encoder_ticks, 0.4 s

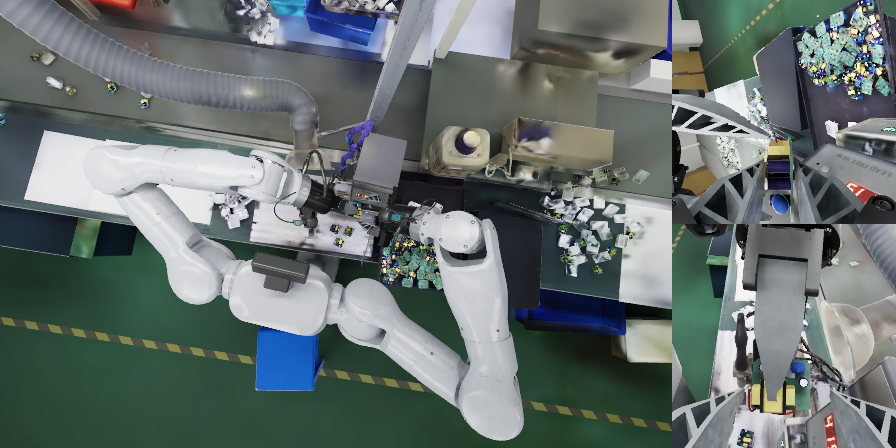R joints 131 -30 -112 -130 82 12 66, 237 -139 470, 12 77 -63, 99 -3 15, 50. L joints -22 -43 -2 -130 -18 -11 -36, 238 -122 460, -1 -84 -54, 13 54 -83, 16. Camera 124 -97 1142, 10 2 -100, 23 -97 0
3535,1710,775,568,2980,2179,2799,50,1793,1561,2023,568,1842,1923,1638,16

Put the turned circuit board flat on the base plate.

3510,1733,789,545,2972,2181,2766,18,1794,1561,2023,568,1842,1923,1638,1
